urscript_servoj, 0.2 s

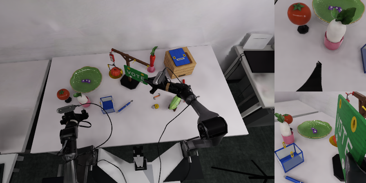R joints 11 84 -51 -80 -43 62, 358 -73 260, 54 80 -26, 83 -56 3, 5. L joints 11 35 -32 4 42 -6, 208 342 204, 73 17 -66, 22 -98 -1, 76. Camera -148 1 1034, 49 -1 -87, -7 -100 -3
servoj([0.1858, 1.4686, -0.8969, -1.4020, -0.7529, 1.0809]) # right
rq_move(243) # right
servoj([0.1933, 0.6037, -0.5502, 0.0776, 0.7282, -0.0962]) # left
rq_move(60) # left

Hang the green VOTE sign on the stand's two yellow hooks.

servoj([0.1509, 1.5202, -0.9408, -1.4216, -0.7818, 1.1065]) # right
rq_move(255) # right
rq_move(58) # left
